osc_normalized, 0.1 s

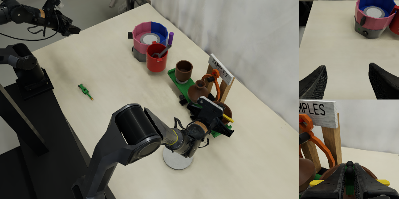R 493 -250 150, 92 28 -28, 29 -96 0, 11. L 212 323 216, 75 9 -66, 12 -99 0, 59. Camera 48 -518 870, 30 48 -82, 85 -52 1

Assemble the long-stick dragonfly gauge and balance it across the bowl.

[0.002, -0.008, -0.005, -0.001, 0.003, -0.011, 1.00, 0.000, 0.000, 0.000, 0.000, 0.000, 0.000, -0.20]
